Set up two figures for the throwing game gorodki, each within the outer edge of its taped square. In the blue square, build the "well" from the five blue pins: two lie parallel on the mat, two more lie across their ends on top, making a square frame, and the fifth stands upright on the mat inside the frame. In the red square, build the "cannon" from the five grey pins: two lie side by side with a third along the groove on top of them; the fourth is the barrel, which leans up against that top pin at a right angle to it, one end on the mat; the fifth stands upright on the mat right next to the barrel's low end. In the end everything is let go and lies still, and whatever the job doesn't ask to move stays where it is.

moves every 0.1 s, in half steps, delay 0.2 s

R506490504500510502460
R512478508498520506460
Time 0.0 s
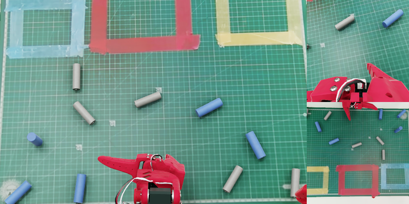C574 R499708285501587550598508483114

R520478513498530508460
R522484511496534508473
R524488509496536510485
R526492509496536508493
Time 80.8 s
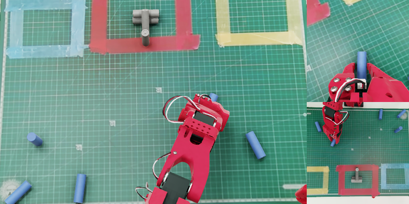C574 R522717310520586546592500461020

R498508492528500487500
R498510492528500489500
R496508494528500489500
R492508494528498489500
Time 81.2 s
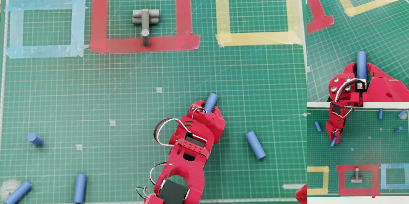C574 R523717311529569567592500461020

R492504496526498489500
R494504494522498491500
R496502494510500496488
R496504494500500500488
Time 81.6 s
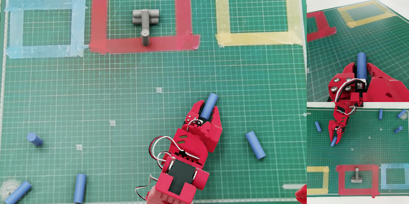C574 R522717311534550580592500461020

R496504496498500502493
R498502496498500502494
R498502496498500500494
R498502496498500500494
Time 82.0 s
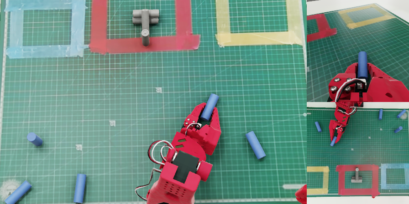C574 R522717310534550580592500461015

R494494500498498500490
R490484504500496500490
R469474519502484500490
R451466532504472498490
R467476525504482498490
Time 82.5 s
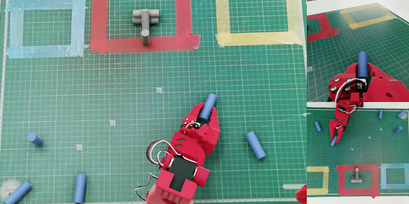C574 R519715311530551581594500466014

R463484525504480498490
R447482536504472498490
R455484530504478498490
R455488530502478500490
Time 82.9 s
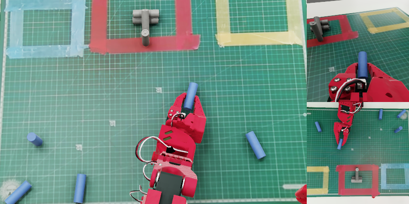C574 R510713316515552584598500482014

R441492534500472498490
R449492532502476498490
R449494530500478500490
R439492536502476500490
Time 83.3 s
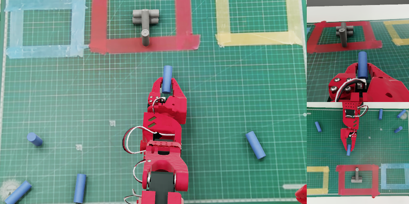C574 R500711322501551586600500498014

R439490536504476498490
R439494536502478498490
R435494538502478500490
R433492538504478500490
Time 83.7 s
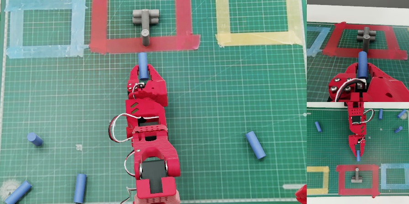C574 R488710328488552585599500515014

R435494538504480500490
R435496540504480500490
R433496538504482498490
R435498536504482500490
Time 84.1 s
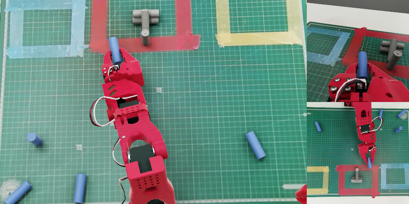C574 R475711336476551582596499529014

R445500530504486500490
R455502524502490500490
R463498521502492500490
R469496517504492500490
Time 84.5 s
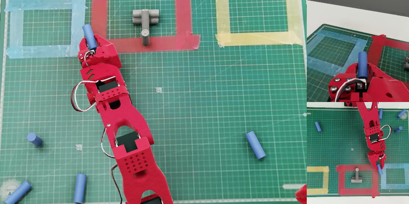C574 R464712342468552580593499537014

R480494511504496500490
R484500507502496500490
R484502507
R482502507502496500490
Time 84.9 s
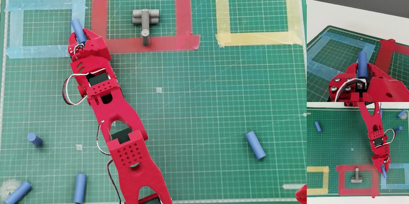C574 R460713344466551579592499540014

R484498507
R484500507504496500490
R482500507
R486498505
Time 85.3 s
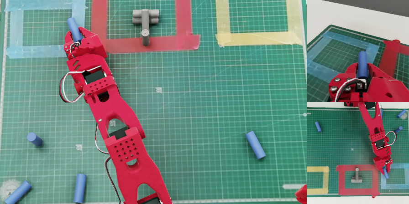C574 R458714345465551578591499542014

R492494504
R496494502
R496494500
R496494500
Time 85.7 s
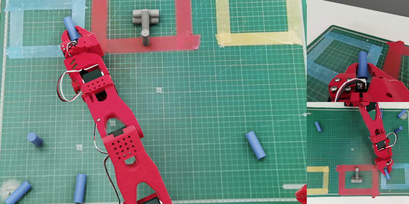C574 R456715346464551578590499543014

R496496500
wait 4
R502504504504498496490
R506510506508498494490
R506514506
R504514504500502500490
R502508504
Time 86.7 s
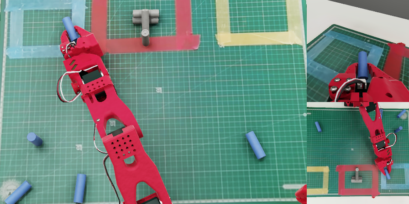C574 R456717346463550578589495545014

R504504504498502500490
R504504502
R504502502
R504500502500502500514
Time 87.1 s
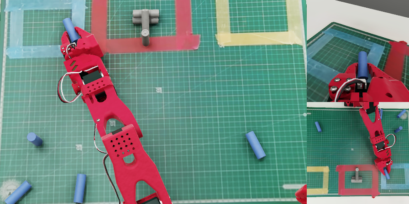C574 R456717346463550579589495545014

R504498502
R504498502502502502507
R504500502
hold
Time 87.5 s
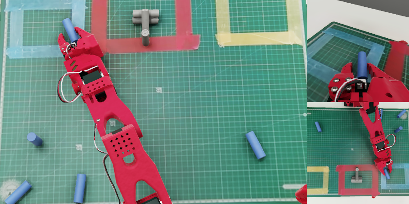C574 R456718346463550579589495545025

hold
hold
hold
R506500502498502500500
R510498504
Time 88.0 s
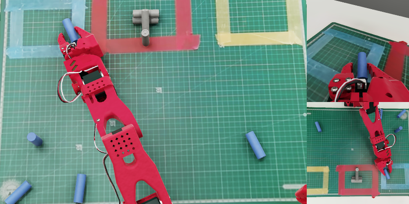C574 R456717346463549579589495545024

R512478492
R515462483502502500500
R505458472498494494500
R493466462493486484500
R486468447493478478500
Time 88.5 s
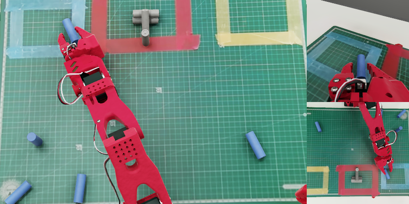C574 R457711343464550578589494545024

R480474433493472474500
R488490458493482484500
R489494462495484484500
R486490445495474478500
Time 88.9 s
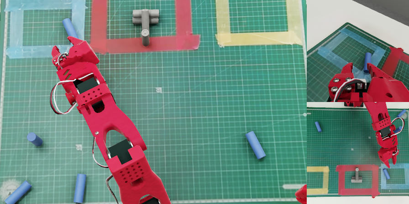C574 R455704334461557572581484557024

R482486433495468476500
R486490435493470476500
R484494437493468476500
R484494439495468478500
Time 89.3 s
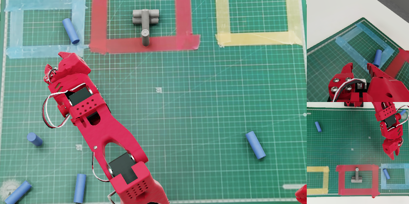C574 R453702323459567561565475571024

R488498442495468478500
R488498442497466478500
R488498442497466480500
R486500443497466480500
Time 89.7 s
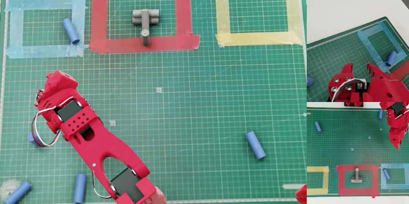C574 R450701311457575550543469585024

R486498447499466482500
R486494449501466484500
R486496449501464482500
R488498450501464482500
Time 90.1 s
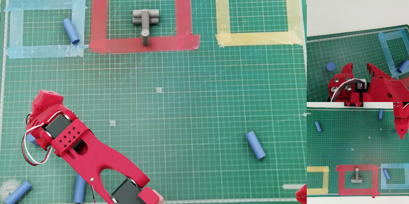C574 R447700301457581539518466592024

R488500452501464484500
R486500451500464486500
R488504452501464484500
R488508454499464484500
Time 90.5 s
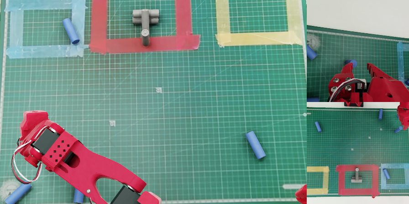C574 R445701290460587527489466594024

R488508454501464484500
R490508454500464486500
R490510456500464486500
R488514456500462486500
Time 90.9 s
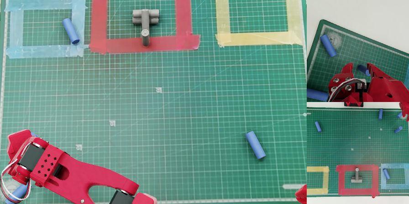C574 R442702281463591518463468587024

R488518458502464488500
R489520464502470492500
R491518472502478494500
R495518482500484496500
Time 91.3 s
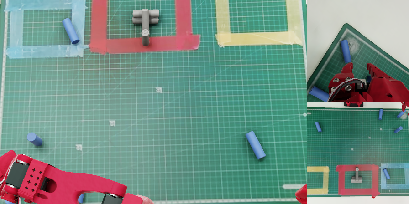C574 R440706273468594510441472576024

R498518488500490496500
R500518490500492496500
R500518490500492496500
R502516490500492494500
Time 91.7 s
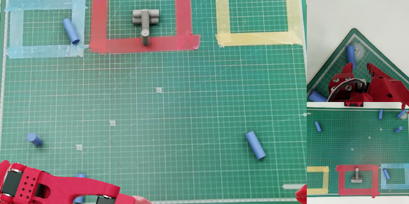C574 R439709271468595508436472572024

R502516490500492494500
R502518490500492496500
R502514492500494498500
R504508494
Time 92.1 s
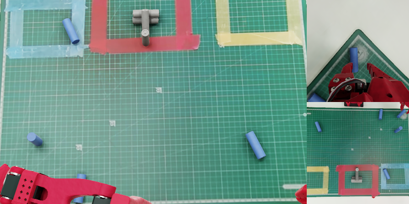C574 R439711270470595508433473569024

R502504496
R502502496
R502502496
R502502496
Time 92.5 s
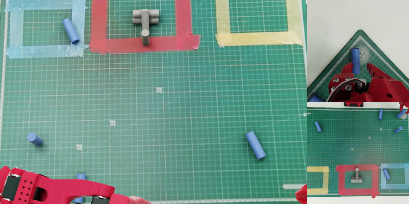C574 R439712269470595507432474569024

hold
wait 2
R502508500
R500514500
R500520500
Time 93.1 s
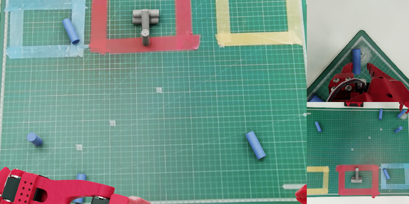C574 R439713269471595507431474568024

R502522500
R502518500
R500512500
R500502498500500500486
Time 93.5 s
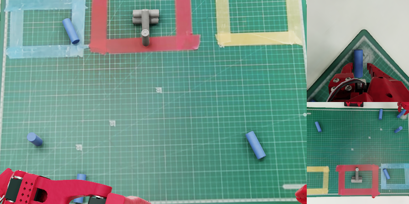C574 R439716269471595507431474568024

R500494496500500502486
R502498496496512498490
R504506496490522492495
R500504498490530492495
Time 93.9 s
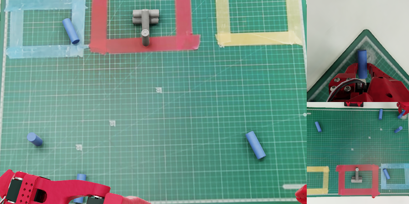C574 R440717268471596507431475568015

R498504498490532492495
R498504498490534492504
R498504498490536492500
R500504498490536494500
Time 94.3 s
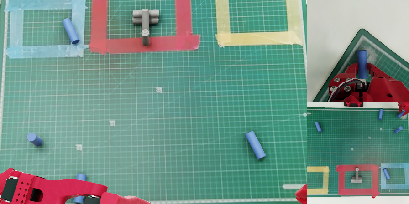C574 R439717268477597505447483583014

R500504498492534494500
R500504498492534494500
R500504498492536496500
R498504500492536496500
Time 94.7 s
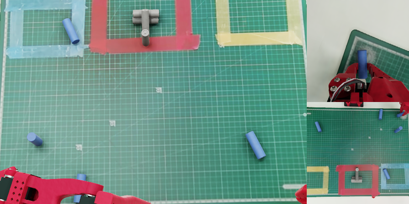C574 R439717268481598504469489594014

R498504500492536496500
R500506500494536496500
R500506500494536498500
R500504500494536498500
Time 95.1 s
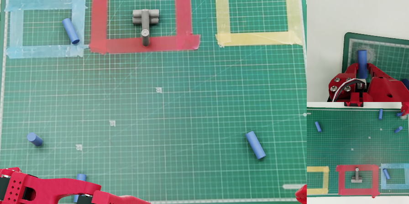C574 R438717267482598504492495600014

R500504500494536498500
R500504500494532498500
R500504500494528498500
R500504500496518498514
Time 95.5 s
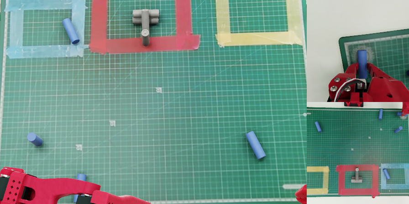C574 R438717267483598504516499599014

R502504500498506498505
R502504500
hold
hold
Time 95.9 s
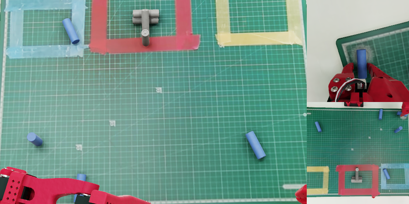C574 R438717267484599504522500598020

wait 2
R500498506502504512500
R498496510505506526500
R502500510507506530500
R502500506507504534500
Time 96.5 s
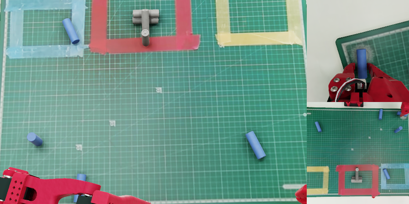C574 R438718267477597505523500597020

R504502506509502534500
R504502506509502534500
R504500504509502534500
R504500504509502534500
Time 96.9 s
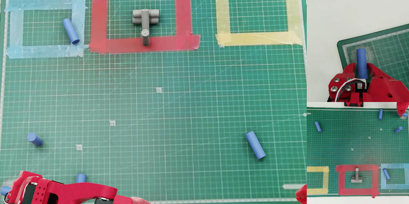C574 R437718267453587511523500597020

R504504504507502532500
R504508502507502532500
R504506500507500532500
R504504498507500532500
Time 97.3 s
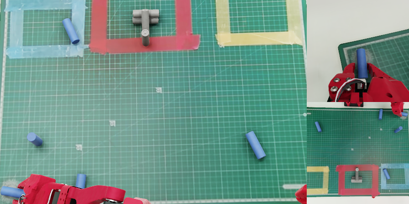C574 R437717268430570516523500597020

R504502498507500530500
R506502498505500524500
R504502500504500512489
R502502502500502502489
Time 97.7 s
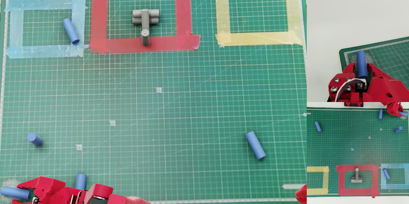C574 R437717268416551520523500597020

R502500502500502500492
R502500502500500500494
R500500502500502500494
R502500502500502500494
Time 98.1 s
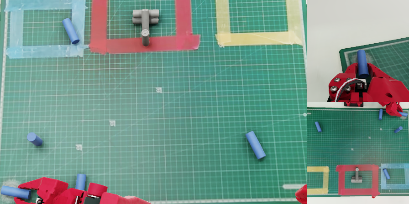C574 R437717267416551520523500597015

R500488506
R500478510500504502490
R501452522500510502490
R505432536498516500490
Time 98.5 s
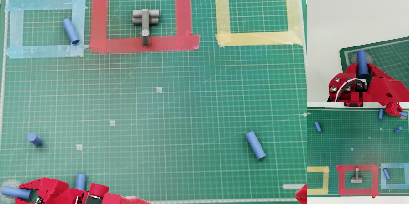C574 R437716267416551520523500597015

R506430556498526504490
R505440572498532506490
R503460578498534506490
R505476576498532504490
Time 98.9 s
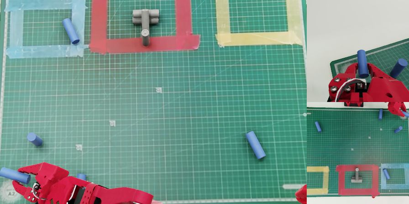C574 R439705278421553532539502592015

R506488552498522502490
R506492552500520502490
R506494568498526504490
R506494560498524504490
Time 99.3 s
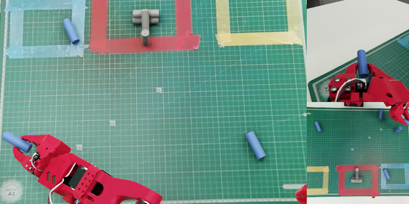C574 R441701290427551545555504584015

R506496558500522504490
R508500570500524504490
R508500570500524504490
R508502568500522504490
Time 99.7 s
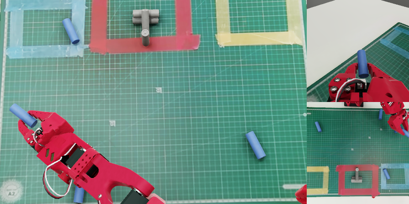C574 R442702303435551556568506573015

R509504572500522504490
R509506572500522504490
R509508572500520504490
R511512572500520504490
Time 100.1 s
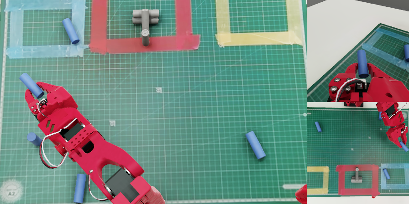C574 R444704316443551565578508562015

R512512570500520506490
R510514564500516504490
R508514554500514504490
R506512544500510504490
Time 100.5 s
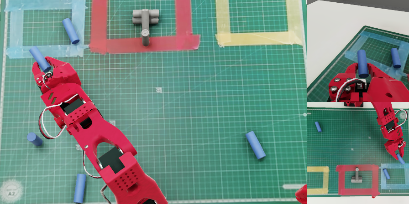C574 R446708330450551571585511552015

R507508538502508502490
R507506532502508502490
R505500522502506502490
R503500518
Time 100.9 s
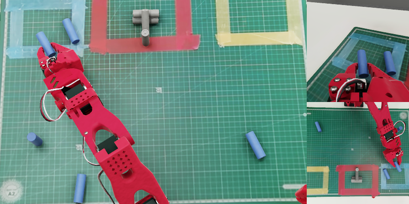C574 R446711337454551573587512547015

R505502518502504502490
R505506516
R505504516500504502490
R505504516
